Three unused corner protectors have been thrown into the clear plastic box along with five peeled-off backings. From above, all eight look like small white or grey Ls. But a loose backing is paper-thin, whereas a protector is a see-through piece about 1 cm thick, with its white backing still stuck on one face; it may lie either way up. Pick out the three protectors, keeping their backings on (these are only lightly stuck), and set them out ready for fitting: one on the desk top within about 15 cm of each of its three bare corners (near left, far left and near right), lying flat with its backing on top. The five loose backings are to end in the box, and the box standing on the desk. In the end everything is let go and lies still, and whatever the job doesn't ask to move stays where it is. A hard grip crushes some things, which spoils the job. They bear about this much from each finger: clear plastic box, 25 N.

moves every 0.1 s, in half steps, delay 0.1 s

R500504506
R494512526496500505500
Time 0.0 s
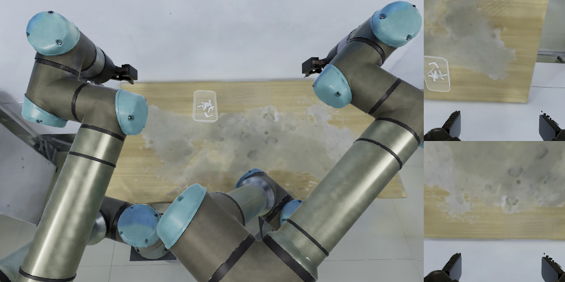C561 R576643386500588547400501498088 L427646380499589545400501495087

R485528554490498509500
R468546584484498513500
R448568608480498513500
R420592629476498512500
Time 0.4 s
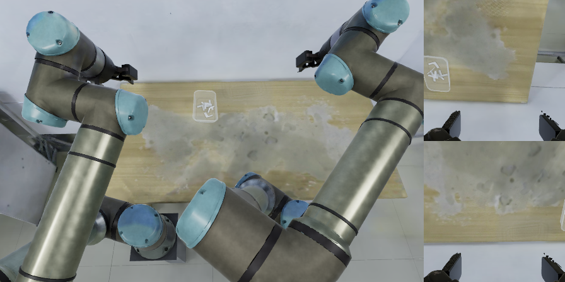C561 R572649397494591541400495497088 L427646380499589545400501495087

R387616642472498510500
R350642642470498505500
R317666629470498501500
R289684607472498495500
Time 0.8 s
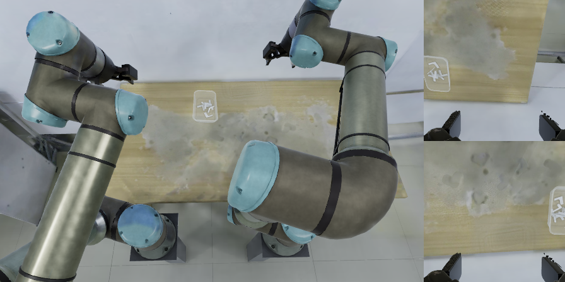C561 R554668419489596526401489497088 L427646380499589545400501495087

R273692577475498492500
R273692544479498487500
R290682512484498487500
R320660492488500487500
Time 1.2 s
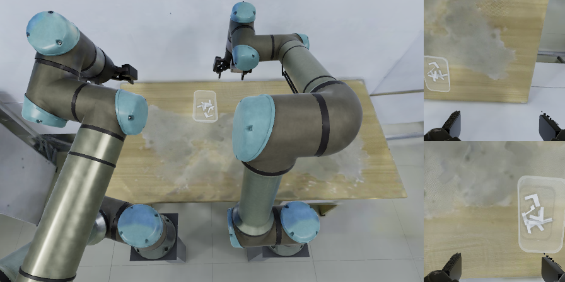C561 R509707435494600508400494497088 L427646380499589545400501495087

R360624483493500491500
R414578485496500494500
R462532493
R491506501
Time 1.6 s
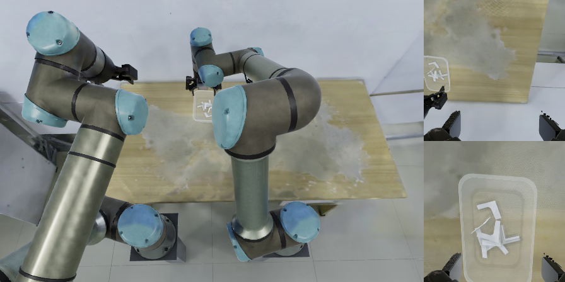C561 R486728432500600503400500497088 L427646380499589545400501495087

hold
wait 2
R500500500500498500500
R501502498500492500500
R501504496503484499500
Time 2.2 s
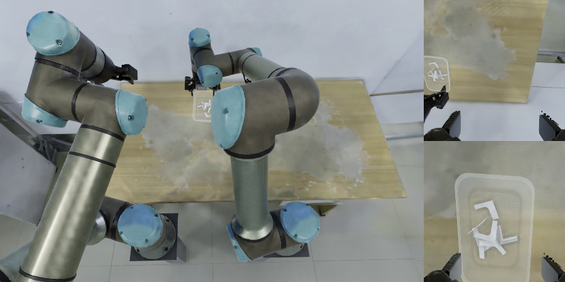C561 R485728432500600503400500496088 L427646380499589545400501495087

R502504494503474499500
R504504495504468500500
R505504493504460500500
R506506491505456498500
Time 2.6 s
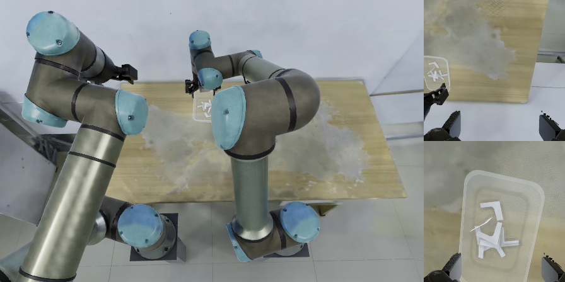C561 R486729432500600505402501480088 L427646380499589545400501495087

R506504491505450498500
R506506491505448498500
R506506490508444497500
R506506490508444497500
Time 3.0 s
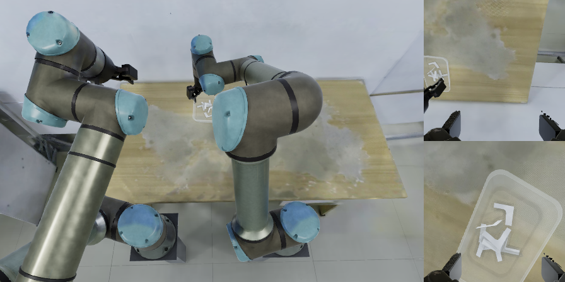C561 R487731430499600508413503450088 L427646380499589545400501495087

R507504488507444494500
R507506488507444494500
R509506489507446494500
R506504490506448496500
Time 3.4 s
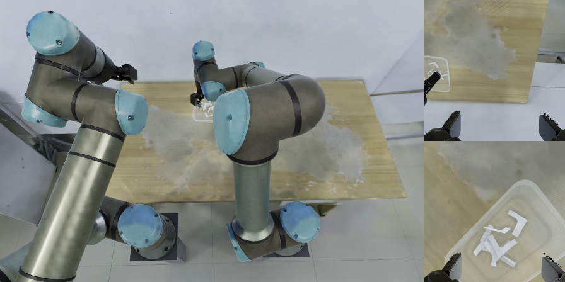C561 R488732428499599512437509423088 L427646380499589545400501495087

R506502490506452496500
R506502491507456494500
R506502491507464494500
R505502493504470495500
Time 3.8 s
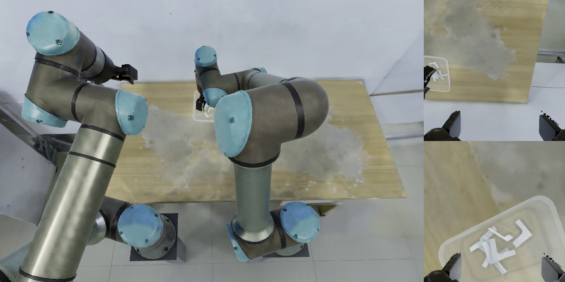C561 R489733426498599515463513408088 L427646380499589545400501495087

R503502493503478497500
R501500496501486498500
hold
hold
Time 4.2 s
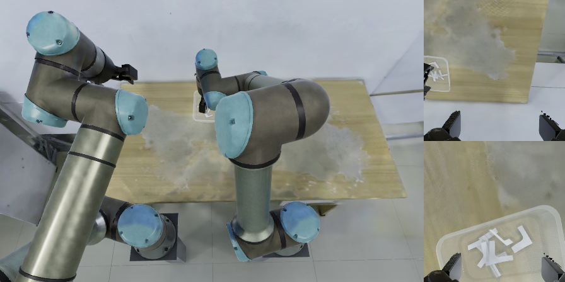C561 R489734425498599516475515404088 L427646380499589545400501495087

hold
hold
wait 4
R498504499504500501460
R497510501505500504460
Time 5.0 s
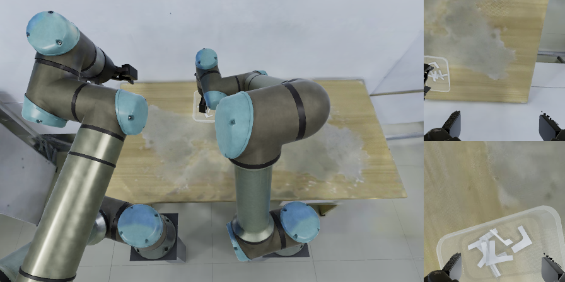C561 R489733425498599516476516404087 L427646380499589545400501495087

R498516499507500505460
R500516500505502504474
R501518498505502504490
R500520500
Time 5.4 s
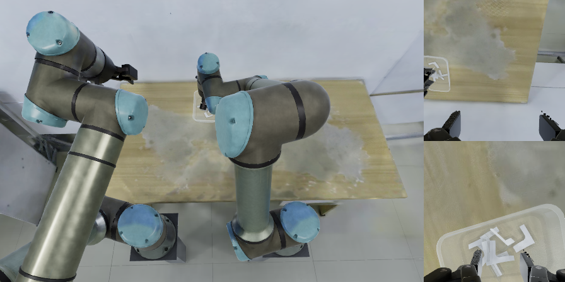C561 R489735426496598521475519405044 L427646380499589545400501495087

R500520500
R500518500
R500516500
R500516500
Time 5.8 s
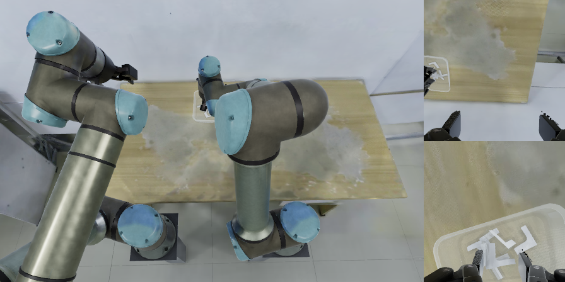C561 R489738426495597522474519405042 L427646380499589545400501495087

R500516500
R500512500
R500510500
R501510498
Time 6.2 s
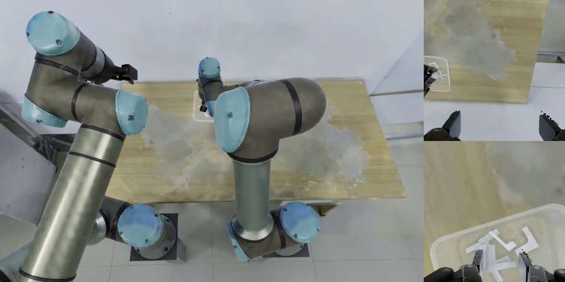C561 R489739426495598522474519405042 L427646380499589545400501495087

R500508500
R501506498
R501504498500500500460
R501504498502500501460
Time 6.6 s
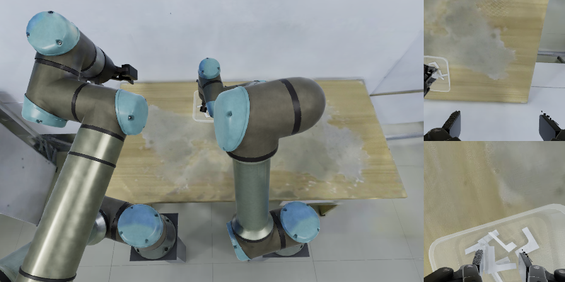C561 R489740426495598522474519405042 L427646380499589545400501495087

R501504498500500500460
R501502498500500500470
R501502498498500499470
R500502500500500500470
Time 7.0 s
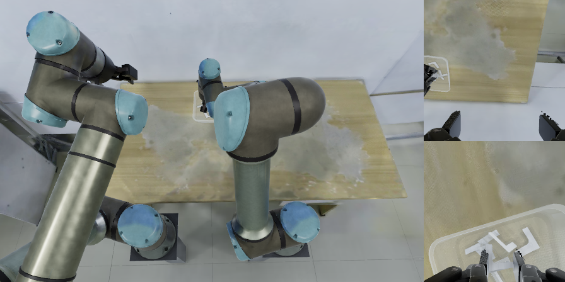C561 R489740426494597522474520405030 L427646380499589545400501495087

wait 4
R501494498
R501486498
R501478498
R499474502
R499472504
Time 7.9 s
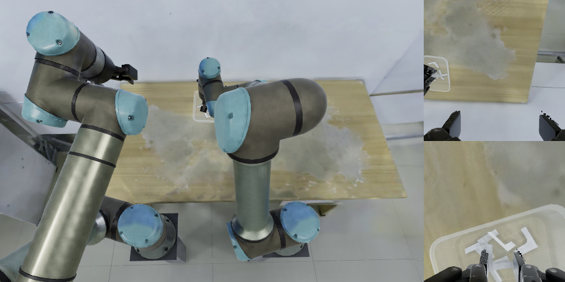C561 R489739426495598521474519405030 L427646380499589545400501495087

R499472504
R499480504
R499488504
R499494502
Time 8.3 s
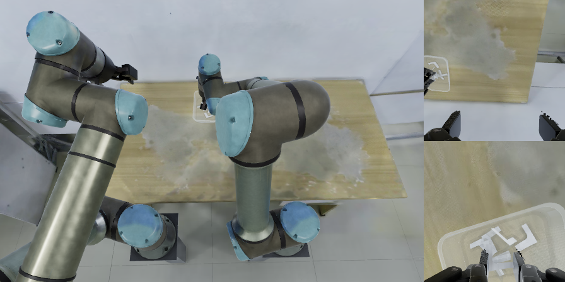C561 R489735426495598521474519405030 L427646380499589545400501495087

R499496502
R499496502
hold
hold
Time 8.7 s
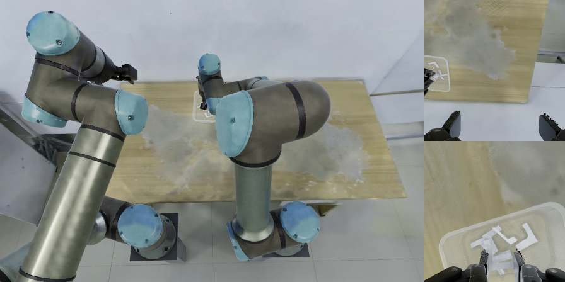C561 R489735426494597522474520405030 L427646380499589545400501495087

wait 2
R495496491500506500490
R490494481500510500490
R485492472500514500490
R486494471500514500490
R485494472500516500490
